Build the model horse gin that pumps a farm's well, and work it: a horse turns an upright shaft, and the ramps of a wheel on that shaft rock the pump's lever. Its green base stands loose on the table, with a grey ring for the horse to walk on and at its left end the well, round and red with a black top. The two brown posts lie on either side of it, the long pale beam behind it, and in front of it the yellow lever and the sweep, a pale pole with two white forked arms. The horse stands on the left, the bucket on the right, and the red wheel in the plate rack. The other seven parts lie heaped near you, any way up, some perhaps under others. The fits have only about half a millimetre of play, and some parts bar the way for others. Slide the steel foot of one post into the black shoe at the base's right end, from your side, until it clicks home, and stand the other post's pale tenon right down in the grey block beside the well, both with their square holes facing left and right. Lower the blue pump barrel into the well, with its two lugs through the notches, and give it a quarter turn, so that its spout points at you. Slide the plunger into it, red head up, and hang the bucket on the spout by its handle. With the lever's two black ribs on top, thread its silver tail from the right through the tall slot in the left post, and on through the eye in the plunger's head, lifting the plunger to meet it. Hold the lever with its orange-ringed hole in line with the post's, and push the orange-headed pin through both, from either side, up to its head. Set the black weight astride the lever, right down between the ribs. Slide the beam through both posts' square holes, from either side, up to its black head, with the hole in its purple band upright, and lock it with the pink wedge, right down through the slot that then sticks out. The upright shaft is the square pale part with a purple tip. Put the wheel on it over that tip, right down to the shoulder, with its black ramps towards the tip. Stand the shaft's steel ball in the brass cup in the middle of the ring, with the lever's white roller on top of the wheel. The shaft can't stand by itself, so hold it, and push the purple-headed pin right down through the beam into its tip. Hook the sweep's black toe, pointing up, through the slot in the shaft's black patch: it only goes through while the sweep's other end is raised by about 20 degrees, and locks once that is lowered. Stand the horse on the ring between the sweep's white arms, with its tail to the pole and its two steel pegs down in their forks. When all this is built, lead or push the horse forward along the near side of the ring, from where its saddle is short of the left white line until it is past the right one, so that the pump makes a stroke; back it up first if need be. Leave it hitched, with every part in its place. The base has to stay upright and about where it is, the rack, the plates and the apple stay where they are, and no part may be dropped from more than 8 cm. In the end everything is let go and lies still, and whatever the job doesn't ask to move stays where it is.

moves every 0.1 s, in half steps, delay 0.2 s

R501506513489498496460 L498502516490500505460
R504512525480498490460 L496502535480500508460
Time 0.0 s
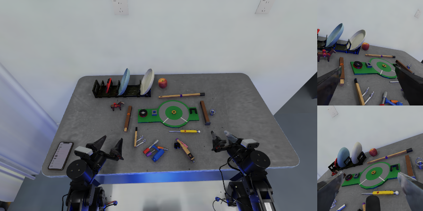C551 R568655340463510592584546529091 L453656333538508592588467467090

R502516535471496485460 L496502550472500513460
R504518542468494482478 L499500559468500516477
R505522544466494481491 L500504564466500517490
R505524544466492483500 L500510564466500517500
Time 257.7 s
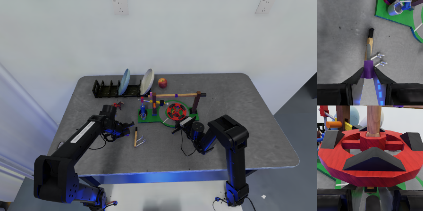C551 R526693389446512583583492555020 L462686356539588527586455524014

L515470529478470473490
L515470529480470473490
L517470530480470473490
L517470530477470475490
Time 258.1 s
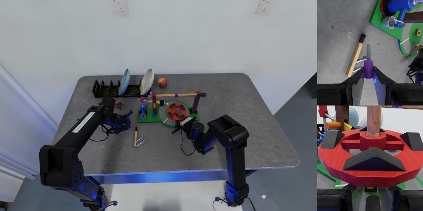C551 R526693389446512584583492555020 L465680363548585524571447546014

L514470531477470475490
L514470531477470475490
L514472531478470473490
L514472531478470473490
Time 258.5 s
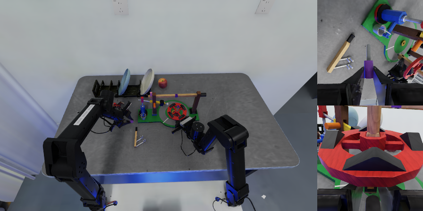C551 R526693389447512584584492554020 L467675369555580524552444565014

L514470531477468475490
L516470532477468475490
L516470532477470475490
L515470533480470473490
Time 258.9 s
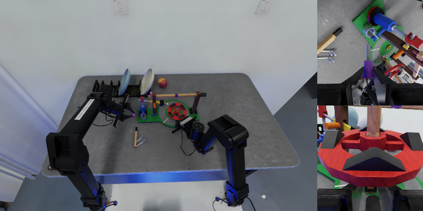C551 R526693389447512584584492554020 L470670376562574526529447580014

L513470535480470473490
L514468537480470473490
L514470537480470473490
L514470537480470473490
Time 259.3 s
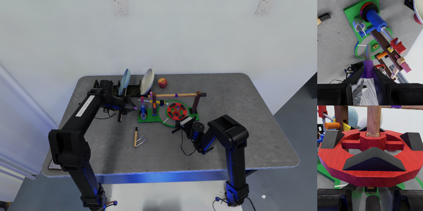C551 R526693389447512584584492554020 L472664382568567530505455589014

L514470537478470473490
L514468537478468473490
L515468535478470473490
L517468536480470473490
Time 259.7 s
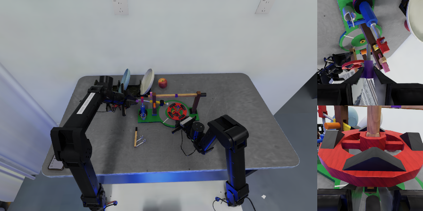C551 R526693389447512584584492554020 L474659389571560536480468593014

L514470537480470473490
L514470537480470473490
L508482524485480484490
L507486522487482484490
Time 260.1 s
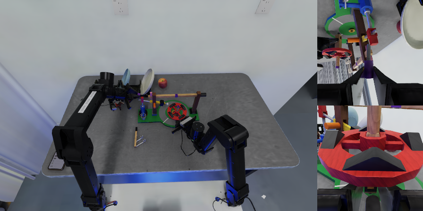C551 R526693389447512584584492554020 L477653396573553543458484589014

L506488524487482484490
L508486524488482485490
L505490515493488491490
L503502510495494496490
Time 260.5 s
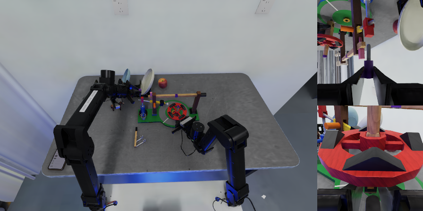C551 R526693389447512584584492554020 L478651400572550548448495585014

L501512509497496497490
L502518507497496497490
L502520507497496497490
L502518505
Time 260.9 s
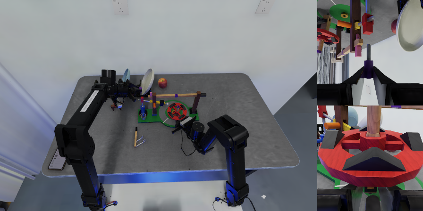C551 R526693389447512584584492554020 L478652401572549549445498583014

L502514505496496499490
L500512504
L501508503
L499506502
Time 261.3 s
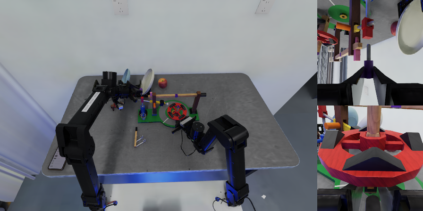C551 R526693389447512584584492554020 L479653402571549550443500582014

L500506500
L500506500
L500506500
L500504500
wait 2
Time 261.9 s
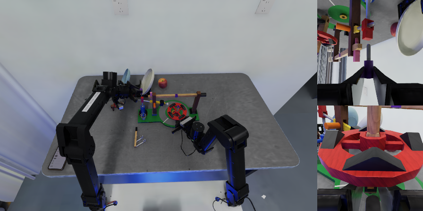C551 R526693389447512584584492554020 L479654402571549550443500582014

hold
L503514499503502497490
L507528498504504495490
L506534500504504495490
L504536501
L502542501
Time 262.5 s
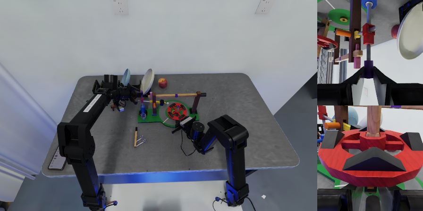C551 R526693389447512584584492554020 L479659402572548550443500582014

L502542501
R498500516 L502522501
R498502535 L502504501
R499506544 L501504498
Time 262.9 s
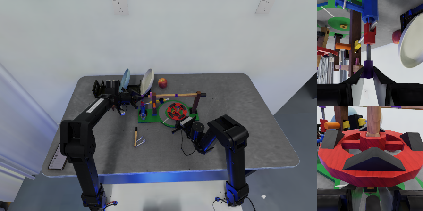C551 R526693390447511584584492554020 L479666402573547550444499583015

R498510540 L501504498
R498508523 L501504498
R497508520
R496508522
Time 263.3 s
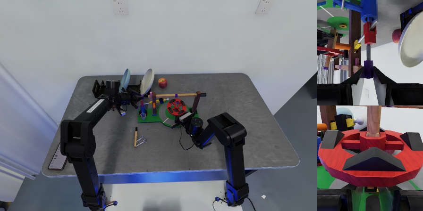C551 R526693398448511585584492553020 L480666402573546550444500583015

R497508525
R499508515
R497510509
R497512509
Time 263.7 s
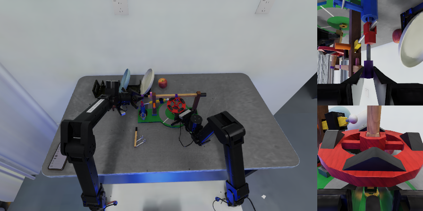C551 R526693402448511584584492553020 L480666402573546550444500583015

R498514512
R500510506
R499514502
R498516499
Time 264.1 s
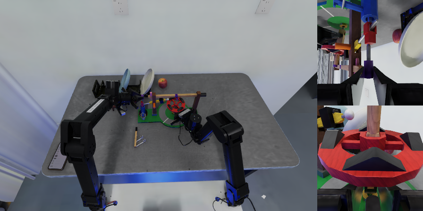C551 R526695404448511584584492553020 L480666402573546550444500583015

R498514499
R500506500
hold
hold
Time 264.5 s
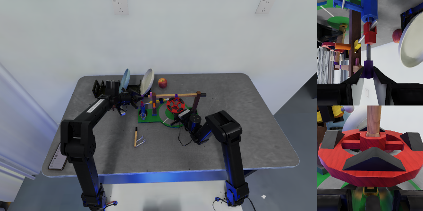C551 R526697404447511584584493554020 L480666402573546550444500583015

hold
R499502502494500498490 L500482500
R500500504488500498490 L500462500
R500502504484500498490 L502446501
R500502504484500498490 L504432501507500498490
R500500504484500498490 L523428489507500498490
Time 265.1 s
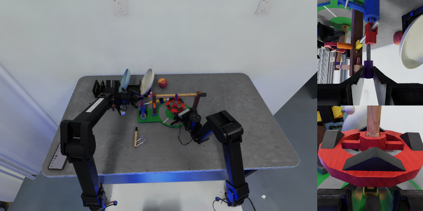C551 R525697404447516583584494555020 L480664401573549548444503583015

R500502504484500498490 L542430479507500498490
R501502503489502500490 L538446484507500498490
R502500501494502500490 L544454491507500498490
L553460494507498498490
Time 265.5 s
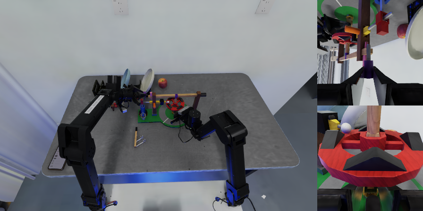C551 R525697405447523581583498555020 L486655398574548547445502583015

L565456492507500498490
L567454508510500497490
L566458522510498497490
L563468525508498496490
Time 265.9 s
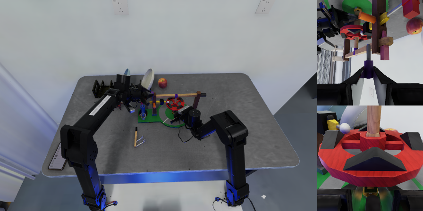C551 R525697405447524581584499555020 L497652396573549547445502583015

L566470529506498496490
L567470533508498496490
L563474532506498496490
L560478522506498496490
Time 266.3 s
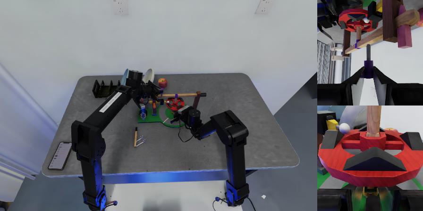C551 R525697405447525581584499555020 L510651401573549548444502583015

L552478515506498496490
L547478511508500496490
L538478512508500496490
L530478511508500496490
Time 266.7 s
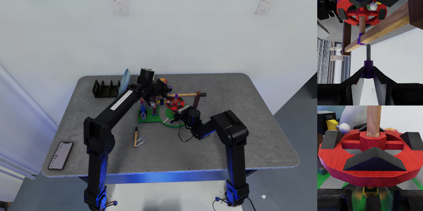C551 R525697405447525581584499555020 L521651404573549548444502583015

L516476508506500496490
L511480506506500496490
L509486505506498496490
L511488504508500496490
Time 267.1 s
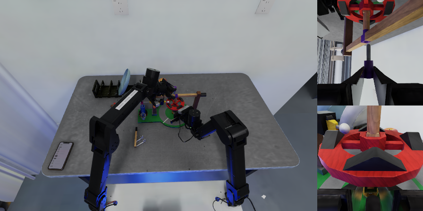C551 R525697405447525581584499555020 L525652404573549548444502583015

L513488505508500496490
L512488507508500496490
L512490507508500496490
L511486506508500496490
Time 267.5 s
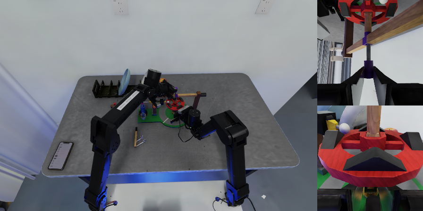C551 R525697405447525581584499555020 L527654404572549548444502583015

L507486505506500496490
L503486503
L503486503
L501486503
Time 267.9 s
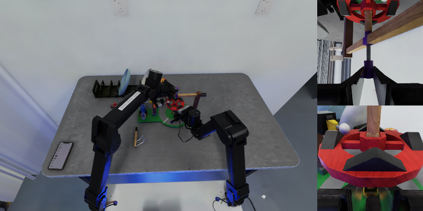C551 R525697405447525581584499555020 L528654405573548549444501583015

L501486503
L501488503
L501488503
L502488501
L502492501
L500494500
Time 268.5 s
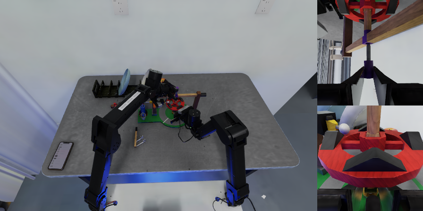C551 R525697405447525581584499555020 L528653405573547550444500583015

L500494500
L500494500
hold
hold
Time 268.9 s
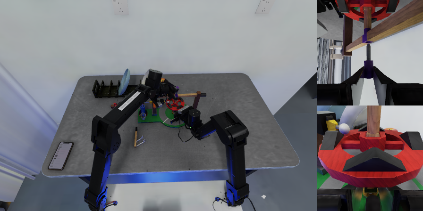C551 R525697405447525581584499555020 L528653405573547550444500583015

hold
hold
L501502498
R500500500499500502490 L503506499
L502506501
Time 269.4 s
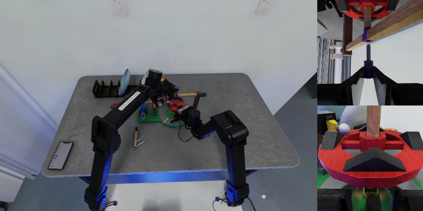C551 R525697405447525581584499555020 L528652405573546550444500583015

L502508501
L500508500
L501508498
L501508498
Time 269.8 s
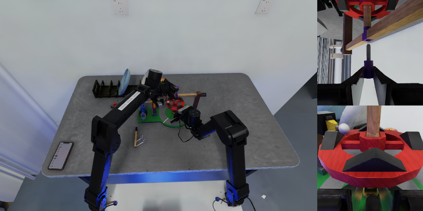C551 R525697405447525581584499554020 L528652405573546550444500583015

L502504501
hold
hold
L502508501
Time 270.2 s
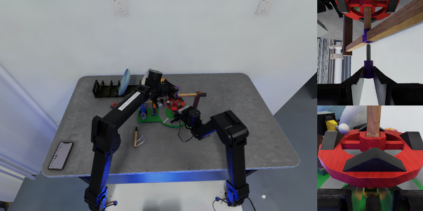C551 R525697405447525581584500554020 L528653405573546550444500583015

L502514501
L500520500
L500518500
L500510500
hold
